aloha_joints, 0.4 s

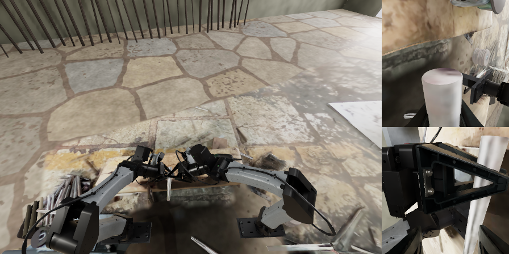R joints 54 90 60 -8 -30 65, 187 93 321, -1 85 -53, 7 -53 -84, 48. L joints -17 74 40 -29 46 -32, 221 115 258, 9 -78 -62, 1 -62 78, 21. Camera -102 43 1002, 65 -4 -76, -4 -100 2
[-0.294, 1.293, 0.697, -0.513, 0.805, -0.553, 0.22, 0.945, 1.572, 1.052, -0.142, -0.525, 1.138, 0.48]

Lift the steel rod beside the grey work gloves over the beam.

[-0.041, 1.313, 0.881, -0.987, 0.804, -0.311, 0.00, 0.761, 1.543, 1.157, -0.591, -0.579, 0.822, 0.49]
